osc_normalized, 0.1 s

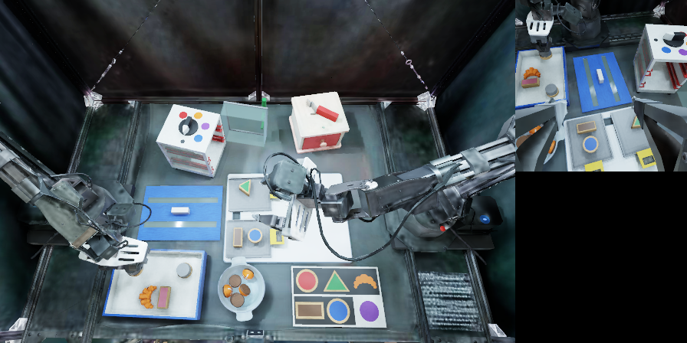R -46 -13 300, 20 79 -58, 97 -22 4, 61. L -154 311 98, -7 -8 -99, 4 100 -8, 35. Camera -255 -14 878, 42 1 -91, 1 -100 -1

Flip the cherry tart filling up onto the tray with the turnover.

[-0.006, -0.013, 0.031, 0.030, 0.005, 0.009, -1.00, -0.012, -0.038, 0.012, -0.045, 0.026, 0.000, 0.21]
